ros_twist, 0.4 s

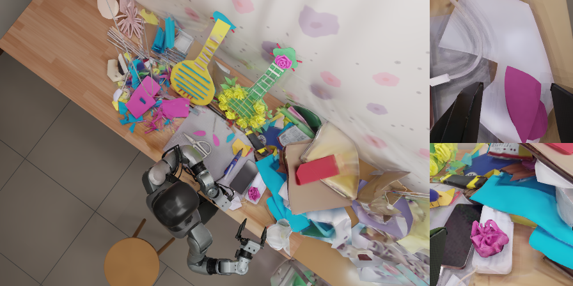R 175 -274 185, 88 40 -26, 40 -91 -6, 82. L 139 -129 27, 6 -58 -81, -100 -5 -3, 43. Camera 219 21 1373, 5 6 -100, 74 -67 0

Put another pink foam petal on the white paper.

right_twist: {linear: {x: 0.000, y: 0.000, z: 0.000}, angular: {x: 0.00, y: 0.00, z: 0.00}}
right_gripper: {position: 0.082}
left_twist: {linear: {x: 0.002, y: 0.156, z: 0.025}, angular: {x: 0.22, y: 0.02, z: -0.27}}
left_gripper: {position: 0.043}
